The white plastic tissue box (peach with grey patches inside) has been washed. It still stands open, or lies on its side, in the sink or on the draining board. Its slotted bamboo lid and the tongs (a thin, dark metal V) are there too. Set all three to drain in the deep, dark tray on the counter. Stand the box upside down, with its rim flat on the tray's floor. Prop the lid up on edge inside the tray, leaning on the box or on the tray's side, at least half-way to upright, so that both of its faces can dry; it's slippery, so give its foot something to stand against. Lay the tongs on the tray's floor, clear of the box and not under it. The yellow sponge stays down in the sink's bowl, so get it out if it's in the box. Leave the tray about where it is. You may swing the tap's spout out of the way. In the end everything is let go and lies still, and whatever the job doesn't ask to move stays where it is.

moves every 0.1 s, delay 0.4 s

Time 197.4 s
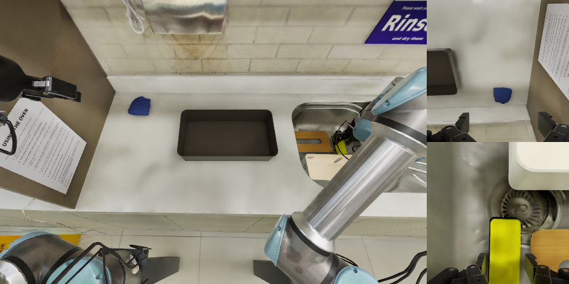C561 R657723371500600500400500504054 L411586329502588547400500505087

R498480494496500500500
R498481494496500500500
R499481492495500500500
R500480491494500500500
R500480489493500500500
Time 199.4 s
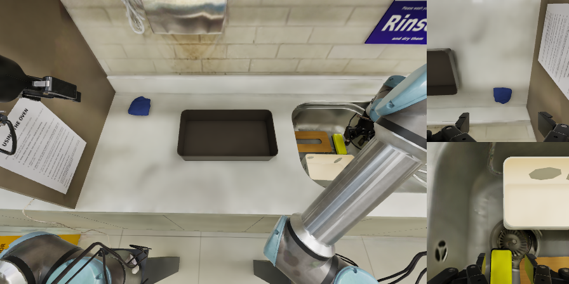C561 R656703357499597475400500504054 L411586329502588547400500505087

R499497484494500500500
R499498484494500500500
R499499485494500500500
R499499487495500500500
R499499488495500500500
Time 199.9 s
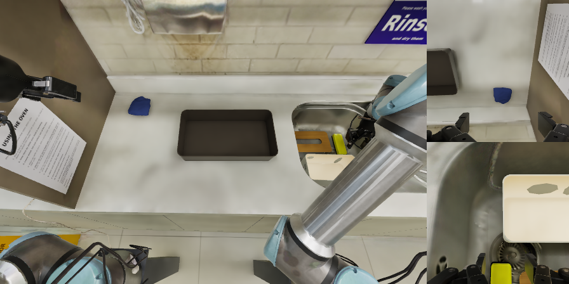C561 R655702352499595468400500504054 L411586329502588547400500505087

R499499489496500500500
R499499490496500500500
R500499491497500500500
R500499492497500500500
R500500493
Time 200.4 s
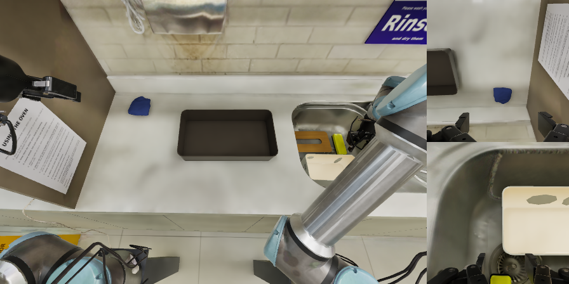C561 R655701348499593463400500504054 L411586329502588547400500505087

R500500493497500500500
R500500494
R500500495
R500500495498500500500
R499500495
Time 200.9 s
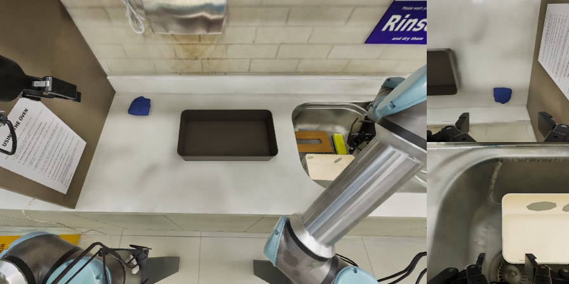C561 R655701346499592461400500504054 L411586329502588547400500505087

R499500495
R499500496498500500500
R500500497
R500500497
R500500497
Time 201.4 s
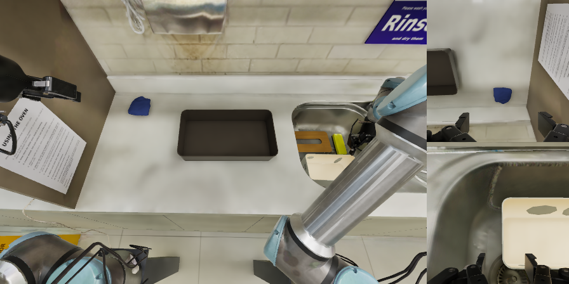C561 R655701344499591459400500503054 L411586329502588547400500505087

R500500497498500500500
R500500497
R500500496
R500500497
R500500498
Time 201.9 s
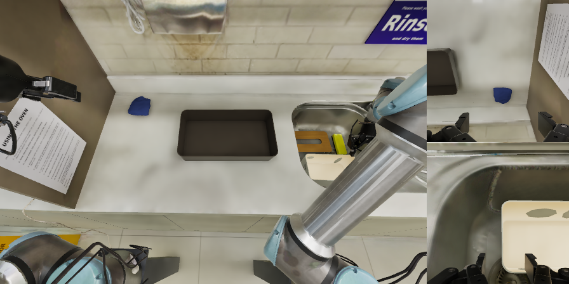C561 R655701343499591458400500503054 L411586329502588547400500505087

hold
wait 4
R501503499499500500475
R501505498499500500475
R501510495500500500475
R501515493
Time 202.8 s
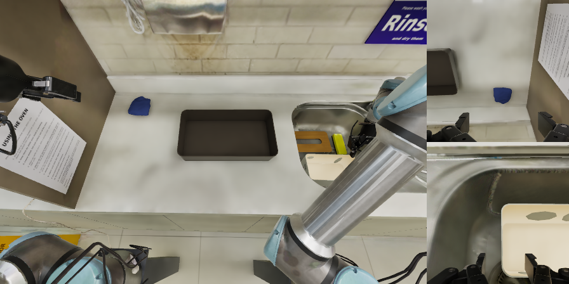C561 R654701342498590456400500503054 L411586329502588547400500505087

R501518492500500500486
R500516493
R500516493
R500515494
R500515494
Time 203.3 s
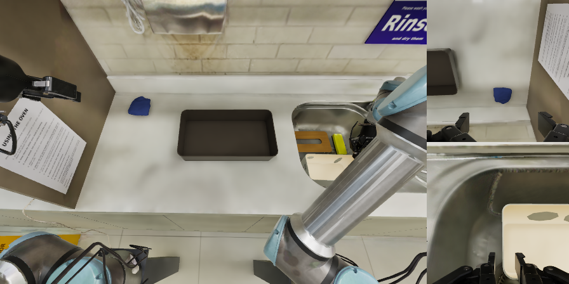C561 R655703341499590456400500504029 L411586329502588547400500505087

R500514494
R500513494
R500512494
R500511495
R500511495
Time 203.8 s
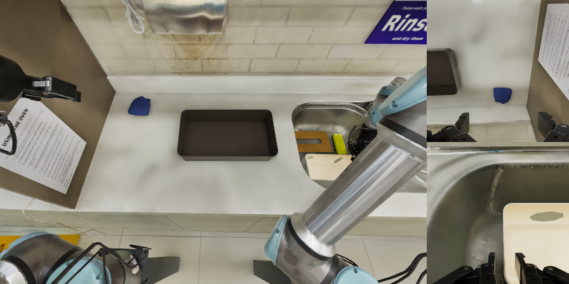C561 R655707339499590456400500504029 L411586329502588547400500505087

R500510496
R499509496
R499509496
R499508497
R499508497
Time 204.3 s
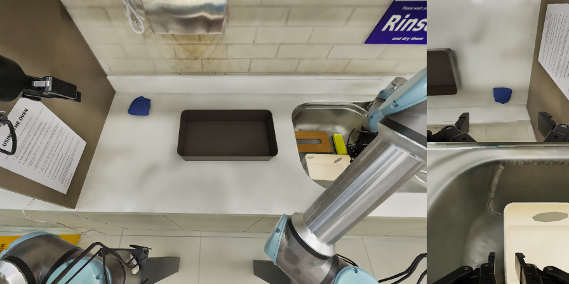C561 R655710337499590456400500504029 L411586329502588547400500505087

R500507497
R500507497
R500506497
R500506498
R499506498
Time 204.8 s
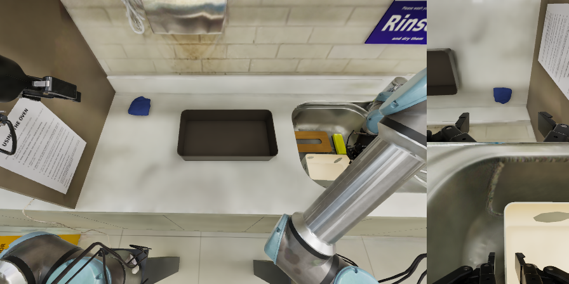C561 R655711336499590456400500504029 L411586329502588547400500505087

R499506498
R499506498
R499506498
R500506498
R500506498
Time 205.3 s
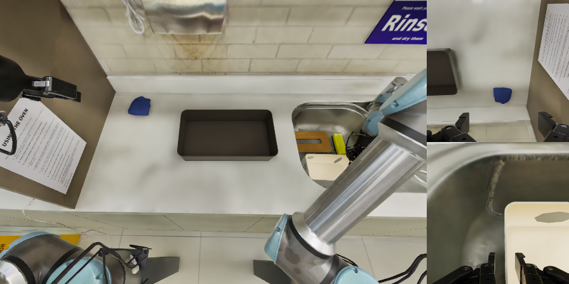C561 R655713336499590456400500504029 L411586329502588547400500505087

R500505498
R499505498
R499504498
R499503499
R499503499
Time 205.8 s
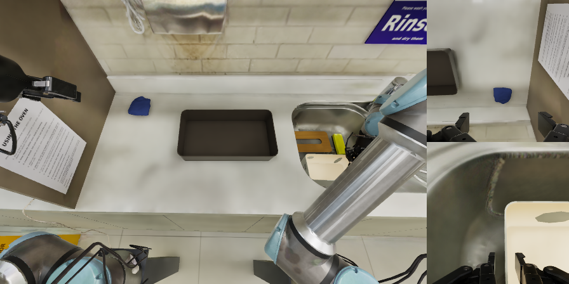C561 R655714335499590456400500504029 L411586329502588547400500505087

R500502499
R500502499
hold
hold
hold
R500500500500500500470
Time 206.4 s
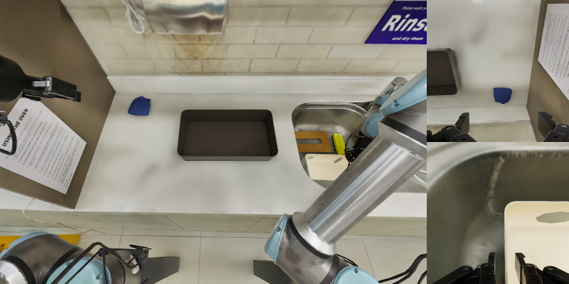C561 R655714335499590456400500504029 L411586329502588547400500505087

R500500501500500500470
R500500501500500500470
hold
R500499501500500500482
hold
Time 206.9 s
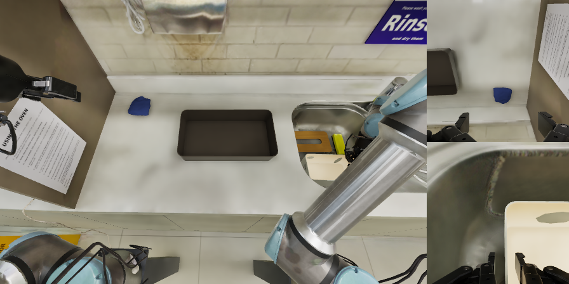C561 R655715335499590456400500503029 L411586329502588547400500505087

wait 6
R500497500
R500494500
R500488500
R500482500
R500481500
R500481500
R500483500
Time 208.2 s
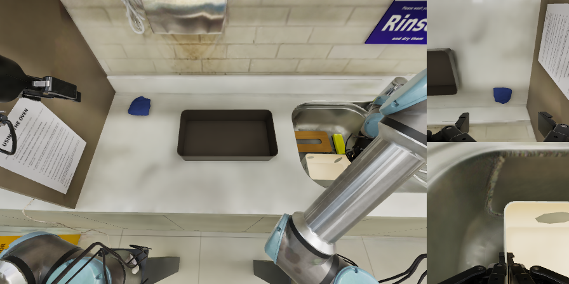C561 R655714335498590456400500504003 L411586329502588547400500505087

R500487500
R501491500
R501495500
R501497500
hold
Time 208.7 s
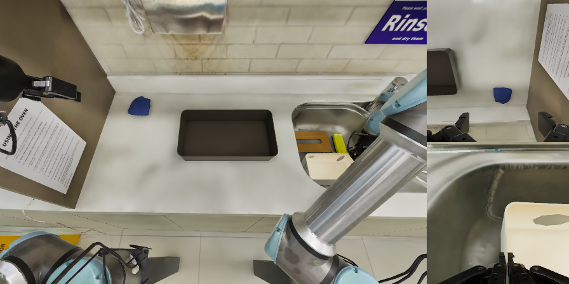C561 R655709335498590456400500503003 L411586329502588547400500505087

hold
hold
hold
hold
R499499503502501500496
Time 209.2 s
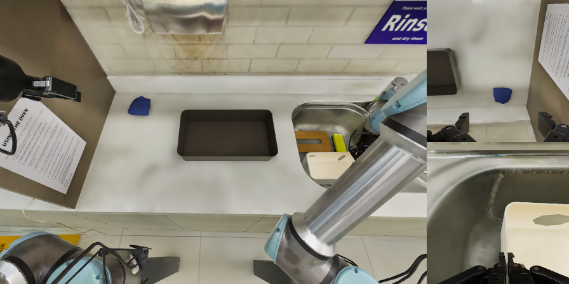C561 R655708335499590456400500503003 L411586329502588547400500505087

R497494509507503500496
R494486520516505499496
R491474533526508499496
R488459546536510498496
R485441558545511498496
R482421567553511497496
R477400571559508497496
R472381569562505496496
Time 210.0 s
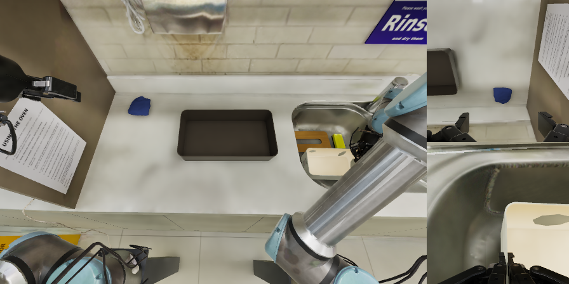C561 R653702342497597475400500510003 L411586329502588547400500505087

R476402552548502496496
R470392544548499496496
R462385535548496495496
R453375528549493494496
R461401519539494494496
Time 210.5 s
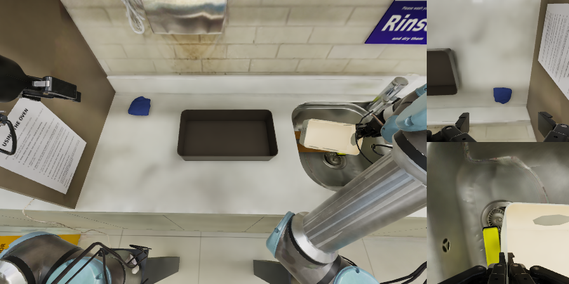C561 R647674362501595532402496517003 L411586329502588547400500505087

R456403511536492494496
R455412504532491493496
R455420500529491494496
R462437498523492495496
R473458497515494496496
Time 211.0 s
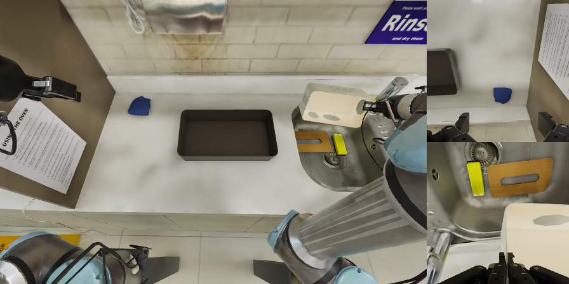C561 R637644370503574568401495510003 L411586329502588547400500505087

R483476498509497498496
R490488498504498499496
R495495499
R497498499
hold
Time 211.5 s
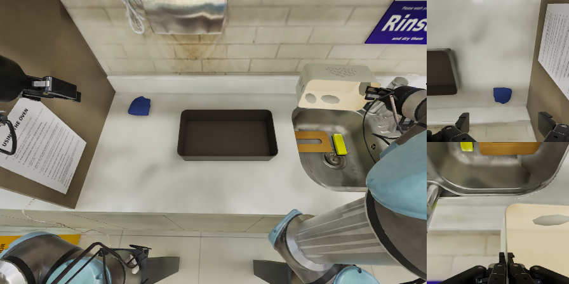C561 R627624370501555584400500502003 L411586329502588547400500505087

hold
hold
hold
hold
hold
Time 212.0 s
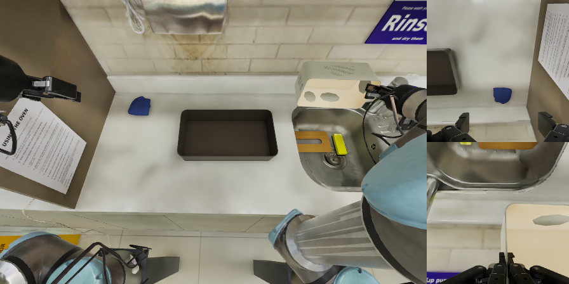C561 R625623370501554584400500501003 L411586329502588547400500505087

hold
R495502502
R481509504
R459518507498500499496
R434529509497499499496
R408537507496499498496
R387542501497499498496
R371543491498499498496
R397533489
R392529479501500498496
R391525467503500499496
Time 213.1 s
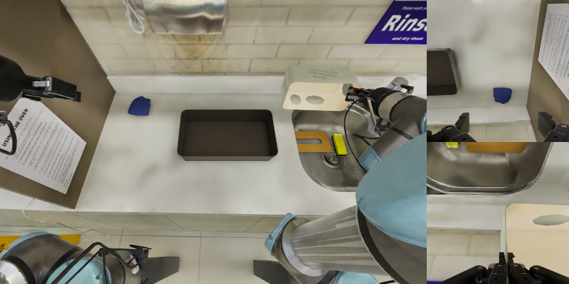C561 R604632372501556583400501500003 L411586329502588547400500505087

R385522455505501499496
R386518444506501501496
R395513437507501502496
R411507437508501503496
R430503442507500503496
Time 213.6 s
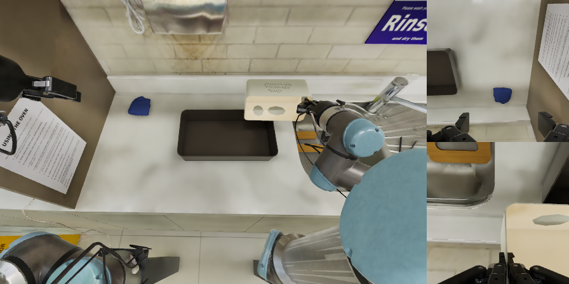C561 R573640367502556583400503500003 L411586329502588547400500505087

R451500455506500503496
R469500470504500502496
R483500482
R491500491
R496500496
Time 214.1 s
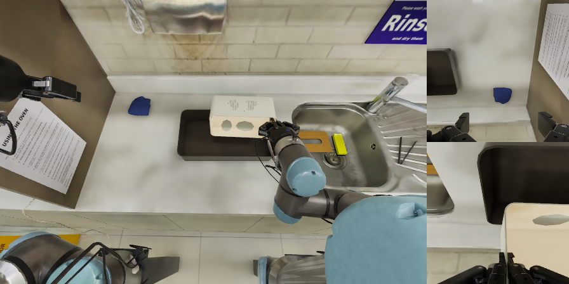C561 R545643350501550587400501501003 L411586329502588547400500505087

R498500498
hold
hold
hold
hold
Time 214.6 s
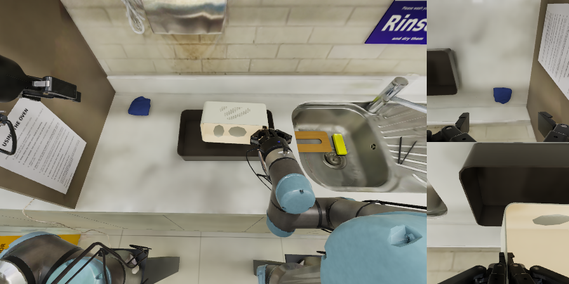C561 R541643345501548588400500501003 L411586329502588547400500505087

hold
R500503500
R500506500500499500496
R500512500500498500496
R500517500500497500496
R500519500500496500496
R500522500500496500496
R500523500500495500496
R501524500500495500496
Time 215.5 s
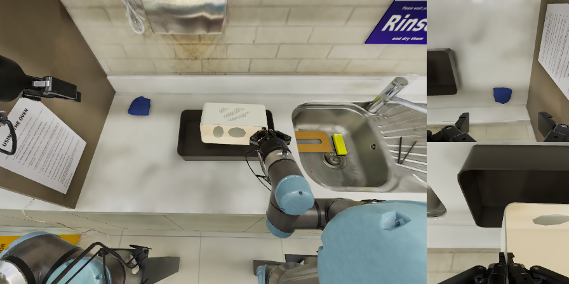C561 R541645345500548588400500500003 L411586329502588547400500505087

R501519500500496500496
R501519500500497500496
R501519500
R500520500
R500518500500499500496
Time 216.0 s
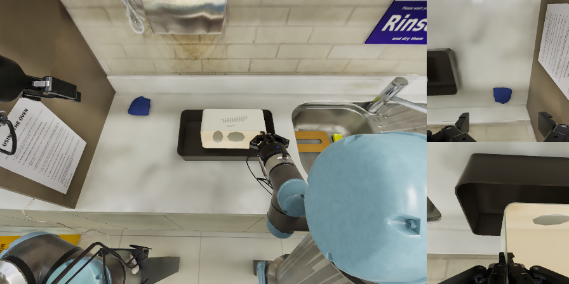C561 R541652345496548588400500495003 L411586329502588547400500505087

R500517500
R500516501
R501516501
R501515501
R501514501
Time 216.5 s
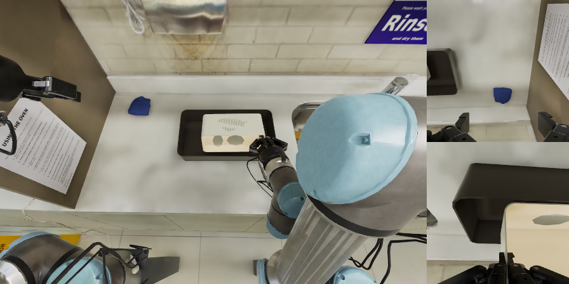C561 R541657345494548588400500493003 L411586329502588547400500505087

R501511501
R500510501
R500509501
R500509501
R500508500
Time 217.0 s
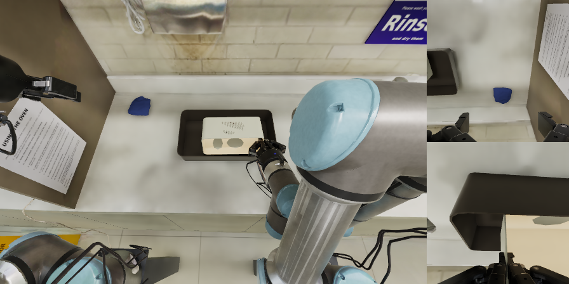C561 R541662345494548588400500493003 L411586329502588547400500505087

R500507500
R500507500
R500506500
R500506501
R500505501
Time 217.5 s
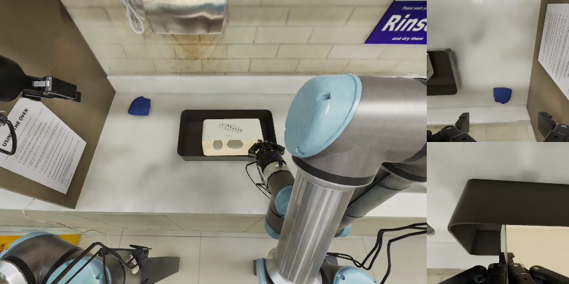C561 R541665345494548588400500493003 L411586329502588547400500505087

R500504501
R500504501
R500504501
R500504501
R500504500
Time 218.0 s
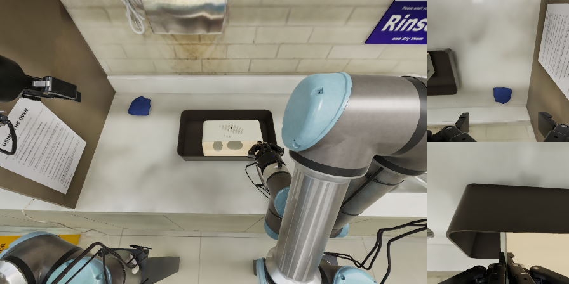C561 R541667345494548588400500493003 L411586329502588547400500505087

R501504500
R501504500
R501504501
R501504501
R500503501
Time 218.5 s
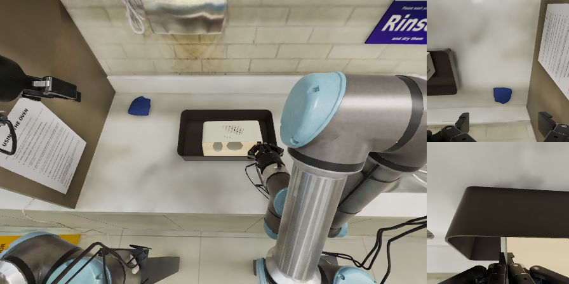C561 R541668345494548588400500493003 L411586329502588547400500505087

R500502501
hold
hold
hold
hold
